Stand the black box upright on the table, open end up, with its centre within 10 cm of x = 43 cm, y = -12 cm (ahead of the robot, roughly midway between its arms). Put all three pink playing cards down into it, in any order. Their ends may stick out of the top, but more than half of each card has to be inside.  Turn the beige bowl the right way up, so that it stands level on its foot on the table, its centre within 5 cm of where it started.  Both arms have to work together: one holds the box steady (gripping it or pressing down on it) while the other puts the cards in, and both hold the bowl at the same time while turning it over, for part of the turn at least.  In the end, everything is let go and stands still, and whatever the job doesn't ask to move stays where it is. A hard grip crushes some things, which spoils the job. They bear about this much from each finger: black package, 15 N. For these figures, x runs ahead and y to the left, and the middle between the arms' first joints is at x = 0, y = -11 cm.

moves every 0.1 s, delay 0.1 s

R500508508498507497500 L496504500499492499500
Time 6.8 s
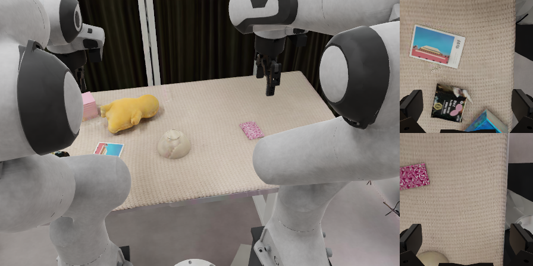C541 R546640464502600498516497401085e563553349 L423639446498600500514500401085e440553329

R500515516496514493500 L492507501499483498500
R500522524495519490500 L487510501498476498500
R500528531493522487500 L485514501498473497500
R500531534492523487500 L485517502497471496500
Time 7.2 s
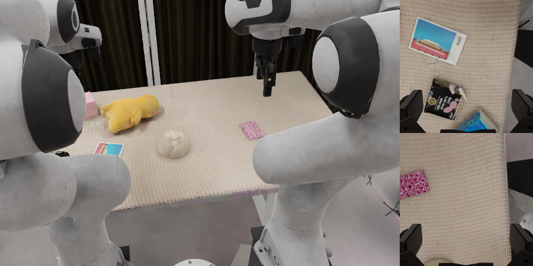C541 R545644467507600494500494400085e560550356 L420640445499600499531499405085e441553330

R500531536492524487500 L486518503497470496500
R500531537492524487500 L487519503497470496500
R501531537492524486500 L488518504497470496500
R500531537492524486500 L488518504497470496500
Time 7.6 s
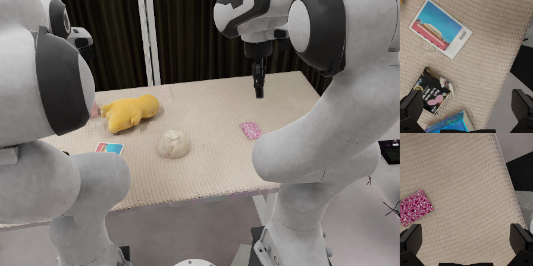C541 R545652475516598485476489404085e556546375 L415643446503600498556496417085e443551334

R500531535492524487500 L488518503497470497500
R500532533491524487500 L488517503497470497500
R500532532491524487500 L488517503497470497500
R500533532491524486500 L488518503497470496500
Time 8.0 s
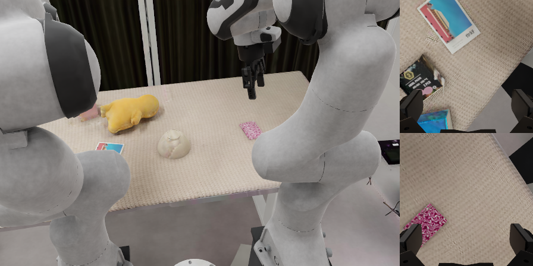C541 R545659483521595476455488411085e554546392 L412646446506600497575494434085e444550338

R500534532491524486500 L488518504497470496500
R499535532490524486500 L487519504497470496500
R499537532490525487500 L487519504497470497500
R499538533491525487500 L487519503497470497500
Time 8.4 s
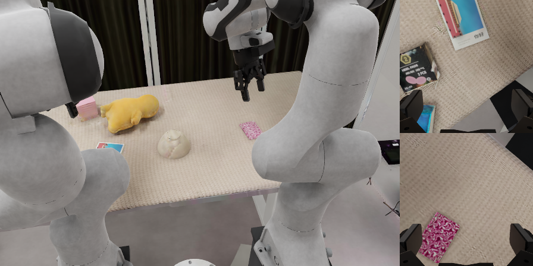C541 R545668490525590464434489425085e554550412 L407650446510599498590490458085e444549342

R500540534491524486500 L488519503496470497500
R502540534491524486500 L488520503497470496500
R501541533491524485500 L488520503497470496500
R500541533491524485500 L488521503497470496500
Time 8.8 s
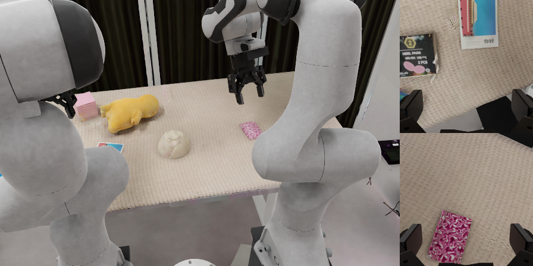C541 R545679499524585452417492444085e554560430 L403654447513599499598487486085e444547346

R498542533491524486500 L487521503497470496500
R497531525493517490500 L488522503497470496500
R496519516494511494500 L488522503497470497500
R495508508496506497500 L488522503497470497500
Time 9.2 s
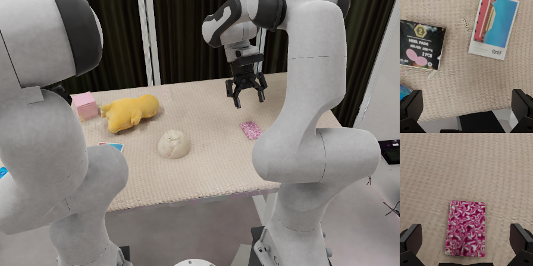C541 R546691507523578442407500462085e552573445 L398658447516599502597484518085e443546352

R494500503497504498500 L488522503497470496500
R495497501498503499500 L487523503497470496500
R495497499497503499500 L487523502497470496500
R497500499498502499500 L487524502496470496500
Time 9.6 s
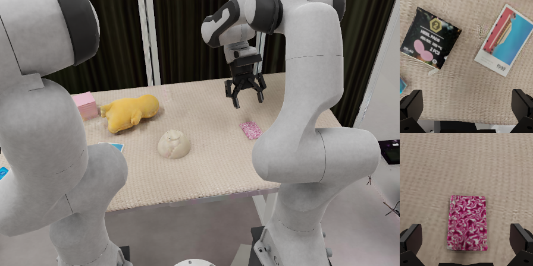C541 R545690508523577441406500465085e552576448 L394663448518598505587482545085e441546356

R499503499 L487525502496470496500
R500504499 L487525503497470496500
R500503499 L487525503497470496500
L488526503497470496500
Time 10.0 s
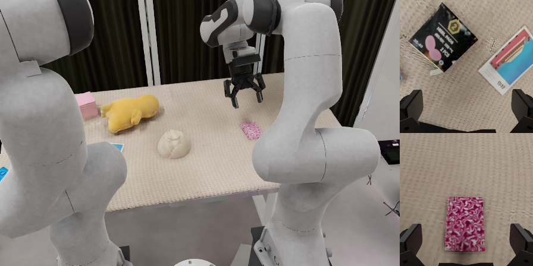C541 R544691508523576440406501466085e551577448 L390667448519598508573481566085e439545360

L488526502497470496500
L488526502497470497500
L487526502497470497500
L491520502497479497500
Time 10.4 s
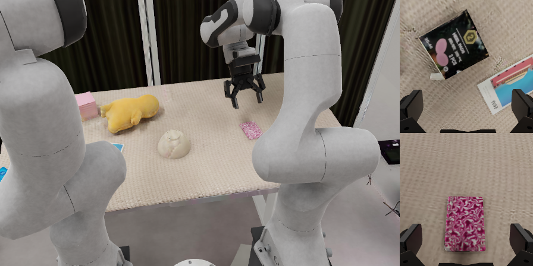C541 R544691508523576439406501466085e551577448 L386673449519598511551481584085e435545365

L492519502498480497500
L493517502498481497500
L492517503498481497500
L495514502498486498500
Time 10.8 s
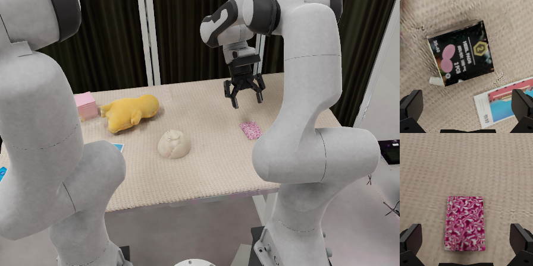C541 R544691508523576439406501466085e551577448 L383677449518597513533481592085e433545368

L495514502498487498500
L496513503499487498500
L495513503499487498500
L494514502499486498500
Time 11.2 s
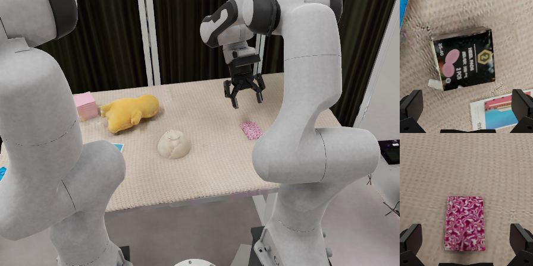C541 R544691508523576439406501466085e551577448 L382679449517597515522482596085e431545370

L495514502498487498500
L497512501498491498500
L499510502499494498500
L499507502499496498500
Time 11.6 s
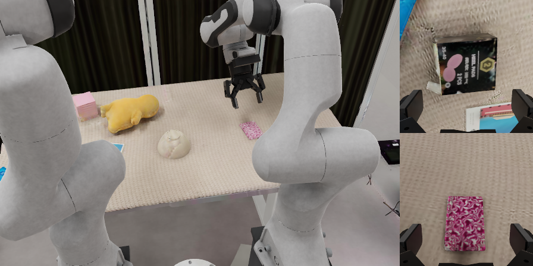C541 R544691508523576440406501466085e551577448 L381681449517597515512483598085e430545372

L499506503500497499500
L499505503500497499500
L499505503
L500505502
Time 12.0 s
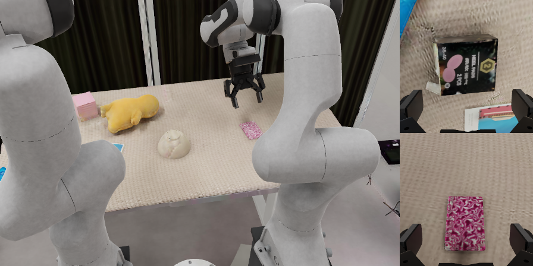C541 R544691508523576440406501466085e551577448 L380682449517597516511482598085e429546372

L499504502
L499503502
L499501502
hold
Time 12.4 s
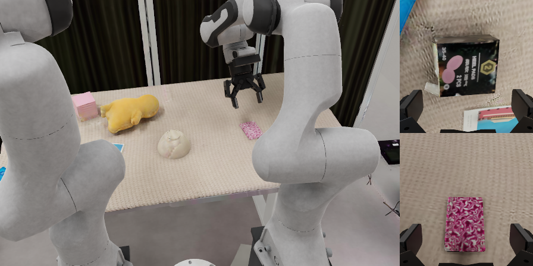C541 R544691508523576439406501466085e551577448 L380683450518597516509483598085e429546374

hold
hold
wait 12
R501508500 L501514499503500500500
R502516498 L502529499506500500500
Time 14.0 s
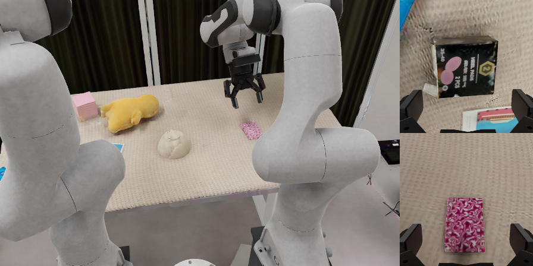C541 R544691507523576439406501466085e551577448 L380683450518597516509482598085e428546375

R503519498 L502537498507501500500
R504526497 L503541497506502500500
R506532498 L503539498505503500500
R506535500 L502536502505503500500
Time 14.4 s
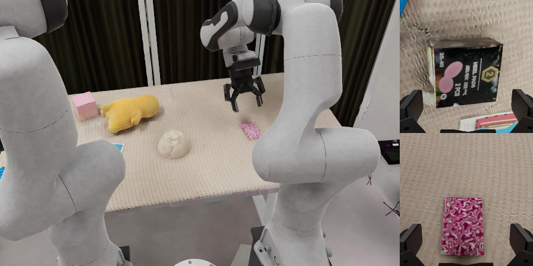C541 R544694506522576440406500465085e551577448 L381691449518595524506474596085e425547379

R505536502 L503534506505503501500
R504532504 L503532510505503501500
R504528505 L502530514505503501500
R504522506 L501526516505503501500
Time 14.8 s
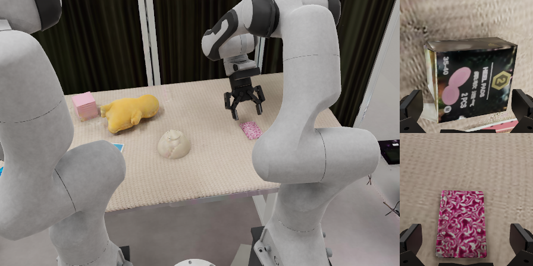C541 R545703504522576439406499465085e551580451 L383700450519593531506468594085e420550386

R504517507 L499523515505502501500
R504514507 L499514523510502501500
R504512508 L498507531515502501500
R504512508 L498501535518502501500
